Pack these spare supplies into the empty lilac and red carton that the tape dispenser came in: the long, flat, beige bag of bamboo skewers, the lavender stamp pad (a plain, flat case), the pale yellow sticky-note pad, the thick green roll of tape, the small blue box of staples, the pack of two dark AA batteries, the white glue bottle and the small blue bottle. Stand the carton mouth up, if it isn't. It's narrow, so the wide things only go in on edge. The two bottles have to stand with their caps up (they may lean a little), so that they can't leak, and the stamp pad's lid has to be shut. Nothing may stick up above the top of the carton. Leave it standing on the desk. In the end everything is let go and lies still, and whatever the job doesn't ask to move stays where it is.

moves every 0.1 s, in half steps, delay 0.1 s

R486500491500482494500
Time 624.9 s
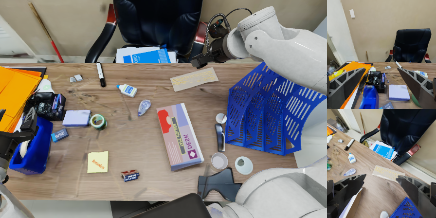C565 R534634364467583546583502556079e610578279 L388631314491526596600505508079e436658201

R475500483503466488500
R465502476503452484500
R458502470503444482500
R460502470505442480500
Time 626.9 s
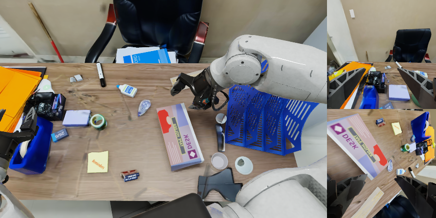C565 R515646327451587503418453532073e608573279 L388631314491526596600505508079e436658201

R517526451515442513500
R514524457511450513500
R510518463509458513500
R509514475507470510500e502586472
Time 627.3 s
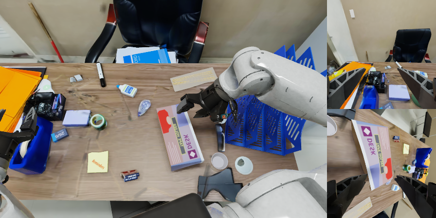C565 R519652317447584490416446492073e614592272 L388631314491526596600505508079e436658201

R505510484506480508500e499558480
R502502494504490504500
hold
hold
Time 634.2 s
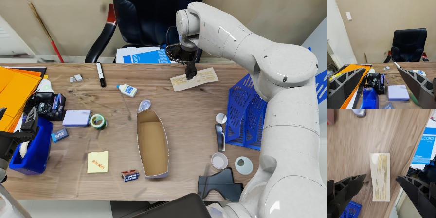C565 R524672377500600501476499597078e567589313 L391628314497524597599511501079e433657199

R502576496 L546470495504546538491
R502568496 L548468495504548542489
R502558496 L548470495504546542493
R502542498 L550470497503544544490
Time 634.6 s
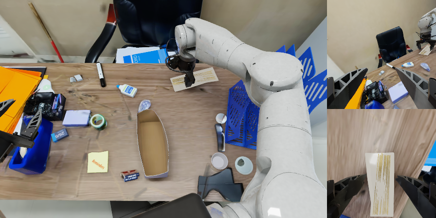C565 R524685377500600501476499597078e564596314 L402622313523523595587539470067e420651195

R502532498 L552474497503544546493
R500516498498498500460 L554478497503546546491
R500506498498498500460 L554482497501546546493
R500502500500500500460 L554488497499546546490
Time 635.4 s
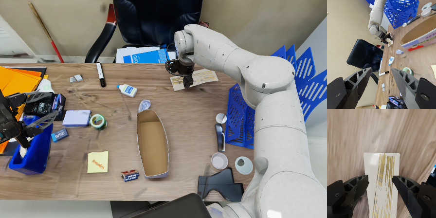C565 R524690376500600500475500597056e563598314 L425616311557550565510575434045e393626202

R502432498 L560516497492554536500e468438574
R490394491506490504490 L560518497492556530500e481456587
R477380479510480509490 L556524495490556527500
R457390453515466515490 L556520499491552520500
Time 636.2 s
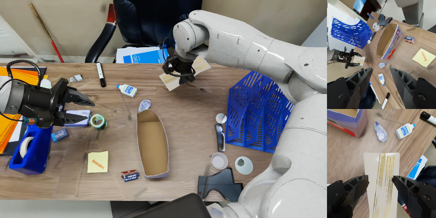C565 R511658360483598510443481580056e583584306 L447624309564576514441560446041e385604228

R431428416514446529490 L504502500
R433436414510446531490 Le492472492
R433442414508446531490 Le491466489
R433452414506448530490 L494502500
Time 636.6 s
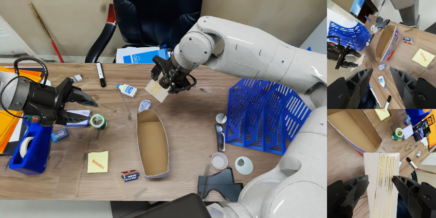C565 R496645342458591507423461550056e592583301 L448624309563577510438558448041e385600230

R431460414502446532490
R433474412496446530490
R435482414494448530490 Le494474492
R433488410492446530490 Le495468490
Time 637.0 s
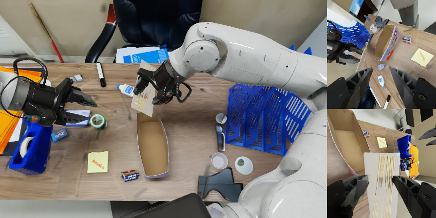C565 R481637324439578487421442517056e592585300 L448624309563577510438558448041e384597229

R435494412488448527490e458534530 L496502500
R440498424487454523490e452538533
R446502433487460519490
R461502452491470514490 Le498480494
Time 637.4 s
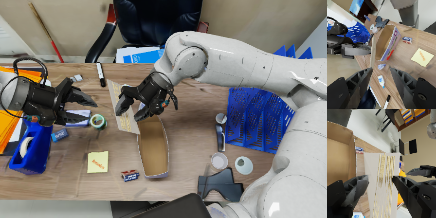C565 R468635306436564458431428495056e585590306 L448625309563577510438558448041e384593229

R472500466493478510490 Le496476492
R485500485496490506490
R494500498
hold
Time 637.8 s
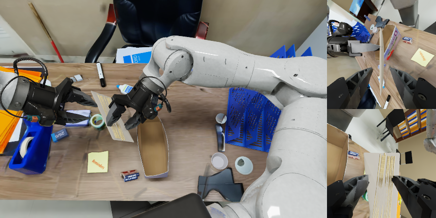C565 R463636300438558447437423490056e579593309 L448625309563577510438558448041e384591228

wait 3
L510512503
L522526503
L532540502
L536544502
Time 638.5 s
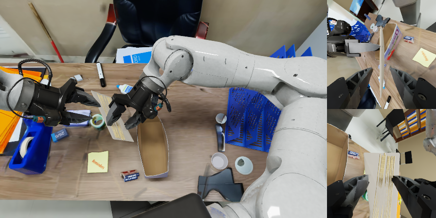C565 R463636300438558447437423490056e579593309 L449627310563577511438558447041e384591228

L532538500
L528530500
L520522501e502496504
L516518499e500494502
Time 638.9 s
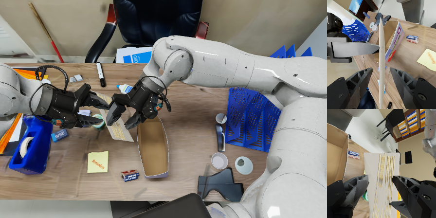C565 R463635300438558447437423490056e579593309 L456634311563577511438558447041e384593230

L506510498500500500460
L504504498502500500460
L502504498500500500473
L500504498500502500492
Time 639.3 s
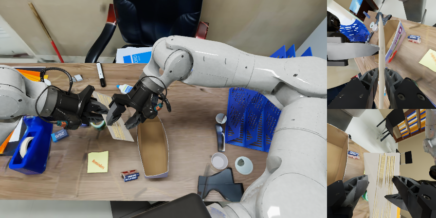C565 R463636300438558447437423489056e579593309 L457635311564576512439559448007e384593231

L498504498
L500504498
L500504498
R502500500500500500522 L498504498
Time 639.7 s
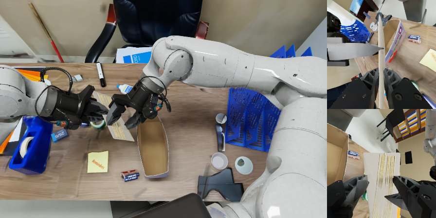C565 R463636300438558447437423489056e579593309 L457635311564576511439559448004e384593231

R502500500500500500522 L498504498
R500500500500500500518 L500504498
hold
hold
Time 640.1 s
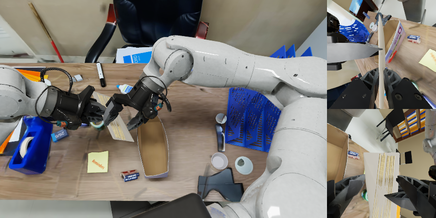C565 R463635300438558447437423490076e579593309 L457636311564576511438559448004e384593231

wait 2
R521482517
R542464534
R554454571508510494500
R555454589513516491500e527484486
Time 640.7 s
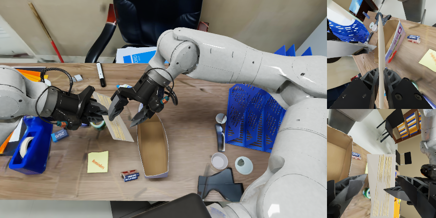C565 R467632303438558446437423490076e581591308 L457636310564576511438559448004e384593231

R542468611519526481500e512488493 L516506495509504515496
R525486624523538475500 L533512488520510529496
R519492623524538471500 L561512477528518542496
R519490621522536469500 L570518472527518552496
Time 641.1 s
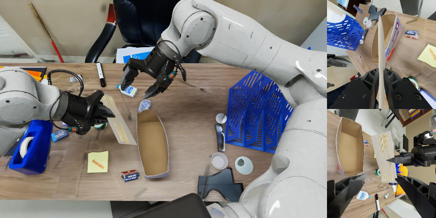C565 R477626328440574470423436495076e583586307 L461638310551584517428553456004e386592234

R516492609518534471500 L580520465513520557496
R513494593514530473500 L578520464499518560496
R510496569509522478500 L570518472485516559496
R507496550507516484500 L559516477475514557496e637416632
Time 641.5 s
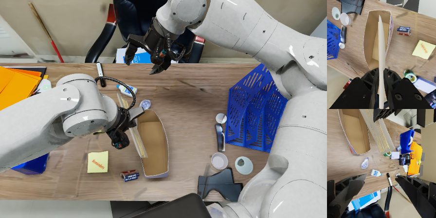C565 R480625349452587491412452508076e576581310 L475643303515598516407520468004e397585253

R506500526502508492500 L545512489473512551496e643390594
R502500508 L530510496477510549496
L516506501484506537496
Re500480496 L512504501489504525496e593438515
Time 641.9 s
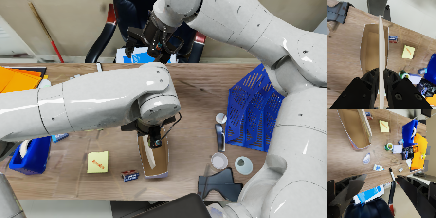C565 R481625354456589496411456512076e573579311 L485646298482598498404482477004e423568272

Re502480496 L504500506495502514496e550462503
R504502502 L498498508
L496498504
hold
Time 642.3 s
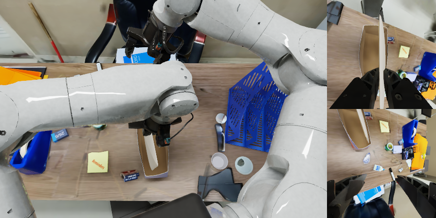C565 R481625354456590495411456512076e573577310 L487647298473596494406473479004e434561274

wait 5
L504526504
L506554508500502500496
L504586502
L502602498e531520516
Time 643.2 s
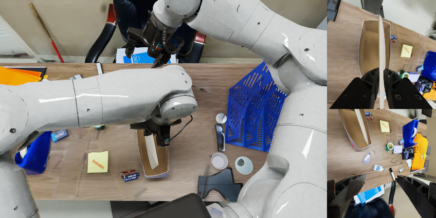C565 R481625354456590495411457511076e573577310 L487653300473596495406473480004e435564276

L496600494e533514512
L486586497
L484570497
L486558493
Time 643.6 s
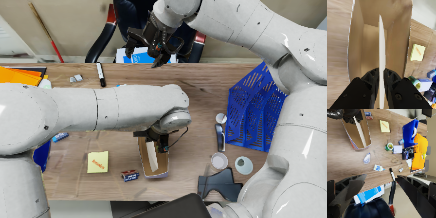C565 R481625354456590495411457511076e573577310 L486672300473596495406473480004e440568278

L490540495e512506503
L494530496e514498503
L496512500500500500524
L498504500500500500524
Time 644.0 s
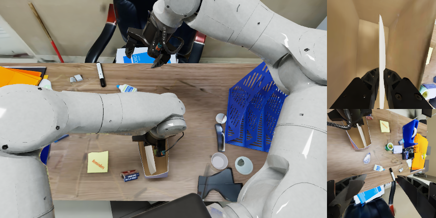C565 R481625354456590495411457511076e573577310 L484679299473596495406473480007e441571279

L500502500500500500517
hold
hold
hold
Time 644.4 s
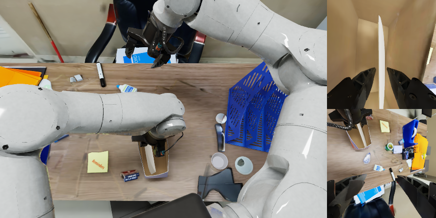C565 R481625354456590495411457511076e573577310 L484680299473596494406472480027e441571279

hold
L516500503503500484500
L530500504506500468500
L538498504507500454500
L546498503507502446500
L524450497504500464500
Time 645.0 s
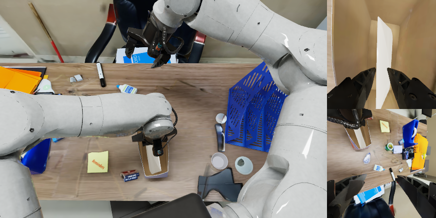C565 R481625354456590495411457511076e573577310 L489680301493600499402493479027e432571277

L502402492501500484500e438472462
L496368502502500494500e450458459
L492364502
L458404532506476500506
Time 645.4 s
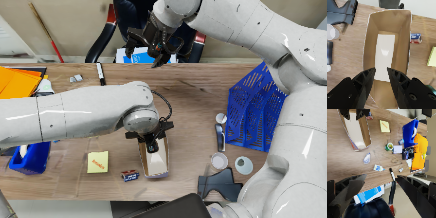C565 R481625354456590495411457511076e573577310 L490661300510600499403509479027e418566269

L420448560510452505506
L396482564508438506510
L392496564508436508507e459516474
L389506556506436508510e463524480
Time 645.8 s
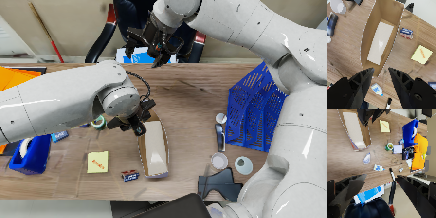C565 R481625354456590495411457511076e573577310 L474651311505600508415508447036e410561261

L395510550504436506507
L390514540501434510509
L388518532501434510506
L385522519499436510508
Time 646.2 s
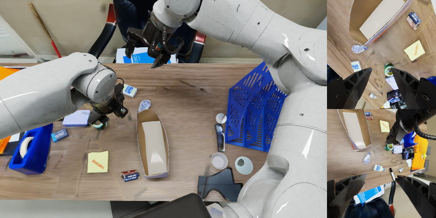C565 R481625354456590495411457511076e573577310 L452653321494599511449506414048e405564258

L383526509499436510506
L382532497497434510506
L382536489496434508500
L379540481496436508500
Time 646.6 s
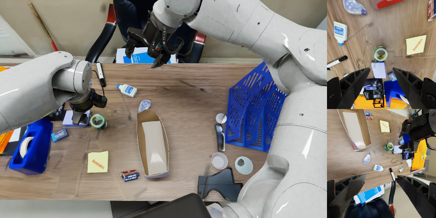C565 R481625354456590495411457511076e573577310 L428658322483598505493504400056e401567255

L379542475495436510500
L393540472494442508500
L405536473494450506500
L429528478496462504500
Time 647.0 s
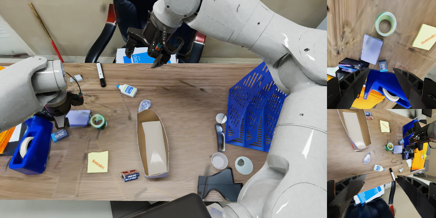C565 R481625354456590495411457511076e573577310 L405666318478597493536501407057e398572253

L449522481496472502500
L476510491498488500500
L492504496
hold
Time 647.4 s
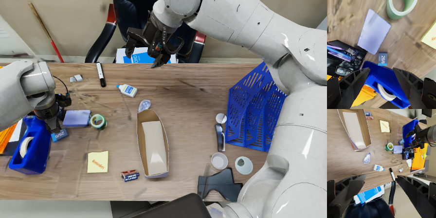C565 R481625354456590495411457511076e573577310 L396669315478597487550500413057e396575252

hold
L498522494
L493546490
L491566483
L489572483
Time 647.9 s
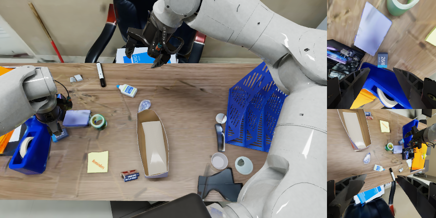C565 R481625354456590495411457511076e573577310 L395675314477597488550501413057e396578252

L489564485
L491554489
L494538496
L496530496
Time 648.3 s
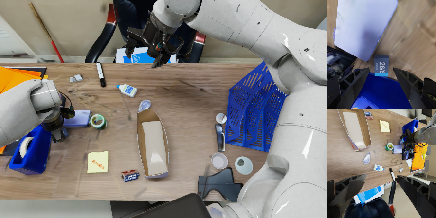C565 R481625354456590495411457511076e573577310 L392687311478597487550500413057e395585252

L498514500500500500460
L502504500500500500460
L502500502500500500460
L502500502500500500466
